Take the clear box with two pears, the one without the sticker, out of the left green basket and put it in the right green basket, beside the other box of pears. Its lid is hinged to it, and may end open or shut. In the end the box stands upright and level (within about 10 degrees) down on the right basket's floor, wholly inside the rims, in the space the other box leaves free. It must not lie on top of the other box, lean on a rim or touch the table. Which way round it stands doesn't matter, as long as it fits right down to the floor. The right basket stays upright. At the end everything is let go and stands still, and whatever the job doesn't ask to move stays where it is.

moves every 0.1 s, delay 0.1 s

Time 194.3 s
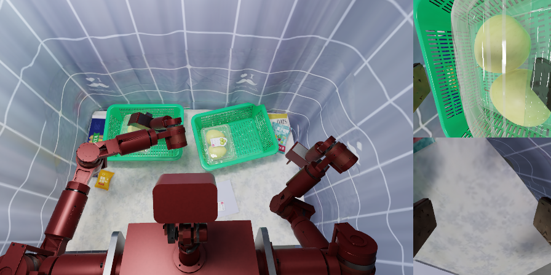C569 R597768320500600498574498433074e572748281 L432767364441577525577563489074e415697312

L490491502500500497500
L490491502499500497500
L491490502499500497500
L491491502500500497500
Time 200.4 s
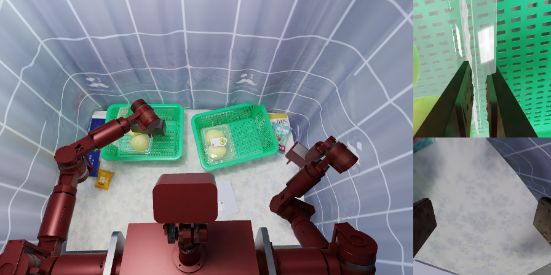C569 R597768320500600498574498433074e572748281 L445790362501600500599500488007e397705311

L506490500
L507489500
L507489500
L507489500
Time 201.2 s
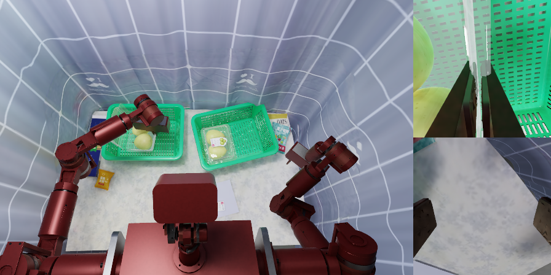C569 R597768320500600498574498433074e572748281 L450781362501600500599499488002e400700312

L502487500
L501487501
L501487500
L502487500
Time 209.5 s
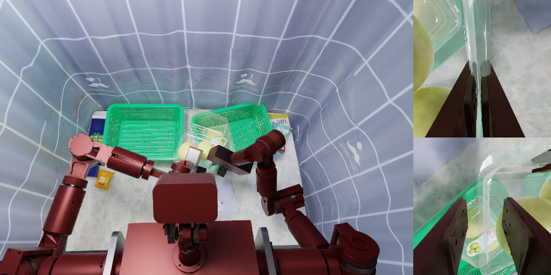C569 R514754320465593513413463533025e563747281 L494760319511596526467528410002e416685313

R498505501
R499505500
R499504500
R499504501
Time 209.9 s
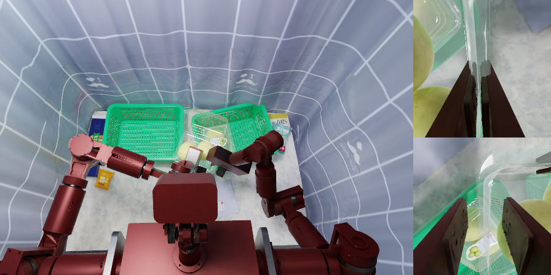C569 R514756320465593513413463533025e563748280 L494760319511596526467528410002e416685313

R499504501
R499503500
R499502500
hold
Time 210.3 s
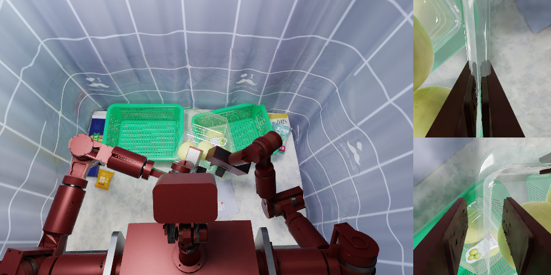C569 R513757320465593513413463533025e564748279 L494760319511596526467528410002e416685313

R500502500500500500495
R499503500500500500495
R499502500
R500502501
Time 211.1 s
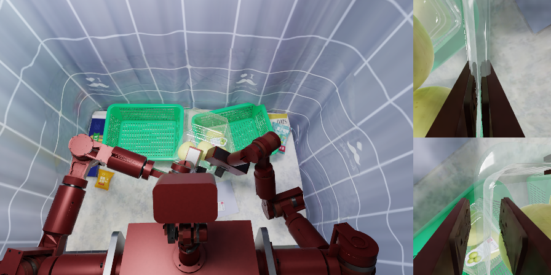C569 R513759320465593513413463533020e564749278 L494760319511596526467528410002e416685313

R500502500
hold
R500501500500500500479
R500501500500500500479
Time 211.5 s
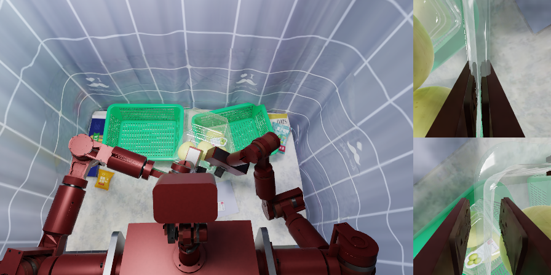C569 R512760320465593513413463533012e564749278 L494760319511596526467528410002e416685313

hold
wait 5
L500500500500500500521
L500500499500500500521
L499500499500500500506
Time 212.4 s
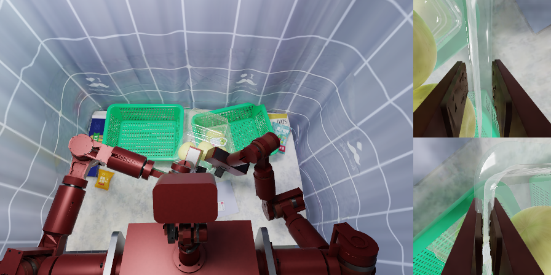C569 R513761320466593513413464533003e564749277 L494760319511596526467529410019e416685313

hold
L500494499
L499489497
L498487496
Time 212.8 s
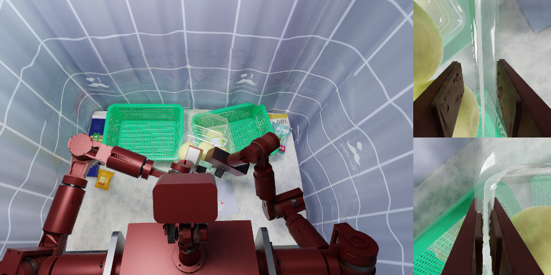C569 R513761320466593513413464533003e564749277 L494758320511596527467529410022e416684313

L498487496
L498487496
L499487496
L499493498
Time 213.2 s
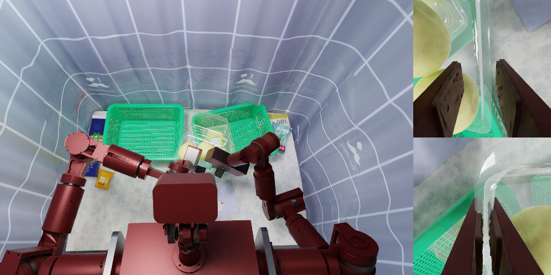C569 R513761320466593513413464533003e564749277 L493753318511596527468529410022e416681314

hold
hold
hold
R504500505500504499497e500499501
R515499518499514498497e499497503
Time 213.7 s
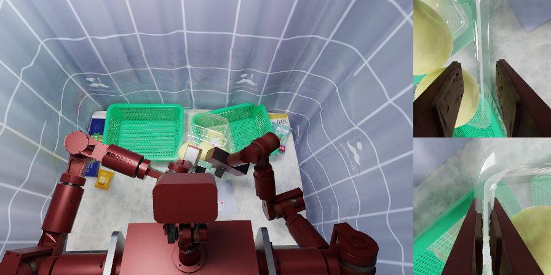C569 R513761321466593513413464534003e564749278 L493752317511596527467529410022e416680314

R529498533498526498497e499495506
R541497540498535497497e499493509
R550497540497539497497e499492510
R554497535497539497497e499492510
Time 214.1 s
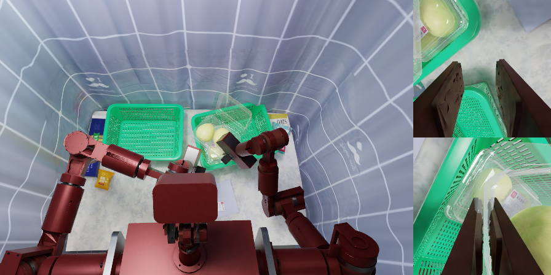C569 R527760335477595523435468569003e564747280 L493752317511596527467529410022e416680314

R550498527497536497497e499492510
R541499518497529498497e499493508
R525499510498517499497e500496505
R509499503500506500497e500499502
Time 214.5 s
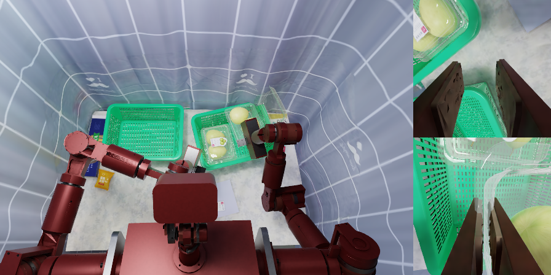C569 R546759346493596526474473593003e563744284 L493752317511596527467529410022e416680314

hold
hold
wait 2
R500505500
R500510500
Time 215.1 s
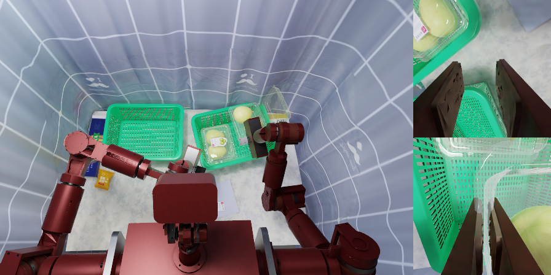C569 R547759347494596527477473593003e563744284 L493752317511596527467529410022e416680314

R500512500
R500512500
R500513499
R500513500e507506496
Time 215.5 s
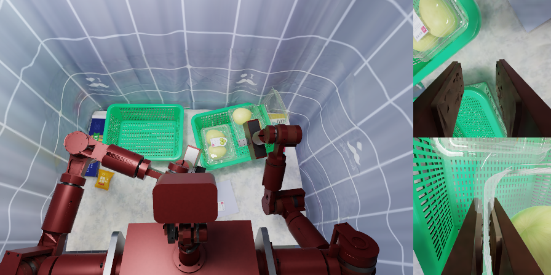C569 R547764347493596526477473593003e564746281 L493752317511596527467529410022e416680314

R500513500e508506497
R500513500
R500513499
R500513499
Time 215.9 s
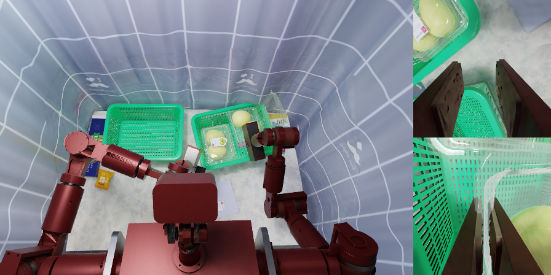C569 R547770347493596526477473593003e566749278 L493752317511596527467529410022e416680314

R500513500
R500513500499500500498
R500513499
R500513499
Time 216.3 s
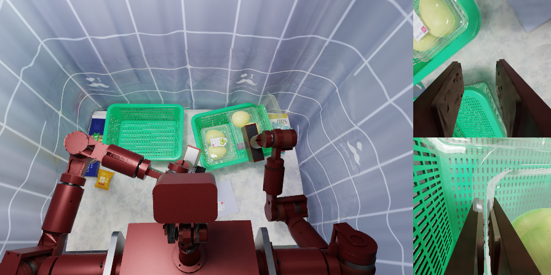C569 R547775347493596526477473593002e567751276 L493752317511596527467529410022e416680314

R500513499e508505496
R500513500e509505496
R501512500
R500511500
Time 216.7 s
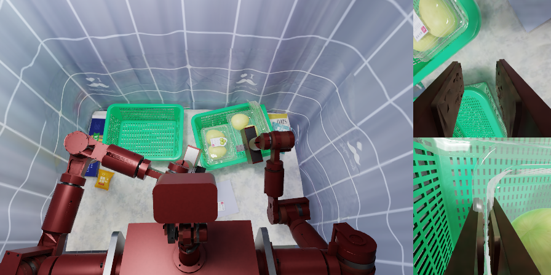C569 R547781347493596526477473594002e569753273 L493752317511596527467529410022e416680314

R500510500
R500509500
R501506500500500499514
R501502499500500499514
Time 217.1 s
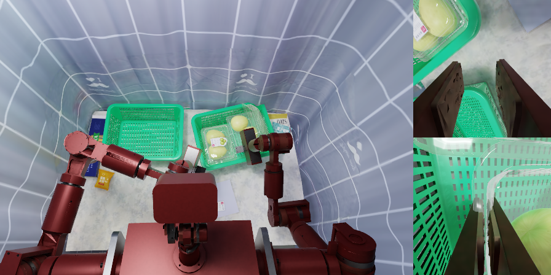C569 R547785347493596526476473593006e570754272 L493752317511596527467529410022e416680314

hold
hold
hold
hold
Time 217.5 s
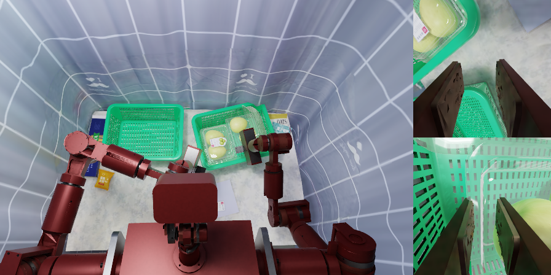C569 R547785347494596526476473593015e570754272 L493752317511596527467529410022e416680314

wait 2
R500495499
R500491498
R500489498
R501489497
R499489497
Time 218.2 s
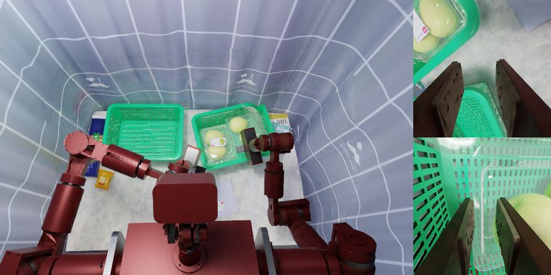C569 R547781346494596526476473593015e569753273 L493752317511596527467529410022e416680314

R498488497
R497488496
R497489496
R496489497e502498506
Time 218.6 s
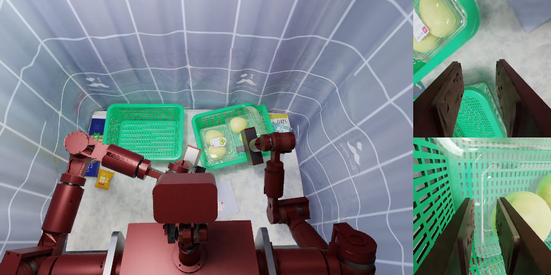C569 R547776344494596526476473593015e569752274 L493752317511596527467529410022e416680314

R496489497e502497507
R497488497
R497488498
R497488499
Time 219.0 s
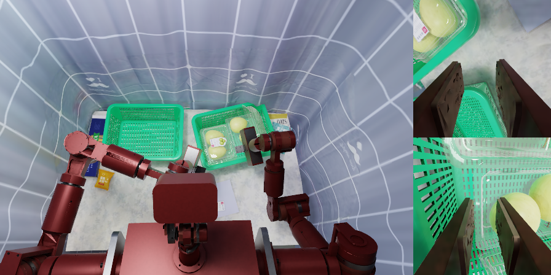C569 R545771343494596526476473593015e568751277 L493752317511596527467529410022e416680314

R498488499
R498488499
R499488499
R499488500
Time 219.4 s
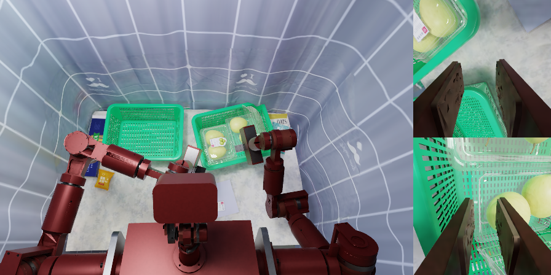C569 R544766342494596526476473593015e567749279 L493752317511596527467529410022e416680314

R499489500
R499494500
hold
hold
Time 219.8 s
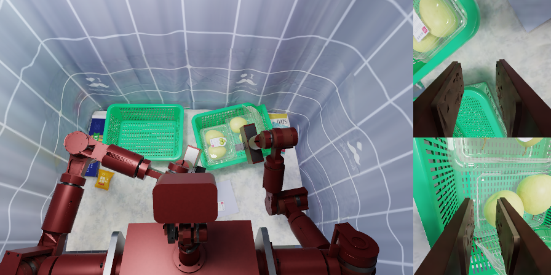C569 R544763342494596526476473593015e566747281 L493752317511596527467529410022e416680314

hold
hold
hold
hold
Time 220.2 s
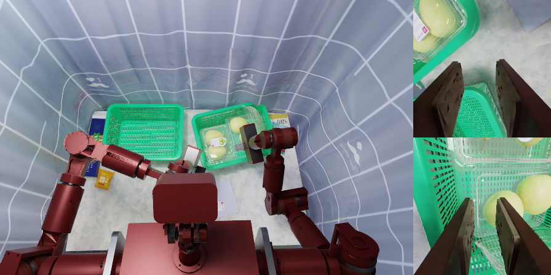C569 R544763342494596526476473593015e566747281 L493752317511596527467529410022e416680314

hold
hold
hold
hold
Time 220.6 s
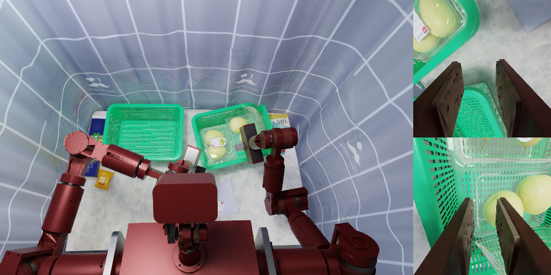C569 R544763342494596526476473593015e566747281 L493752317511596527467529410022e416680314

hold
hold
hold
hold
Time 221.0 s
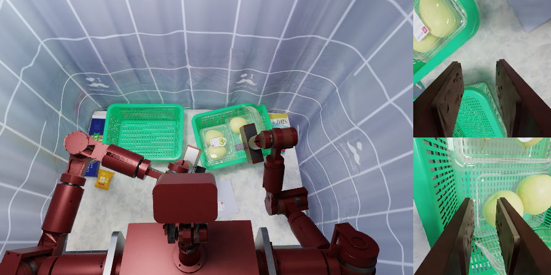C569 R544763342494596526476473593015e566747281 L493752317511596527467529410022e416680314

done
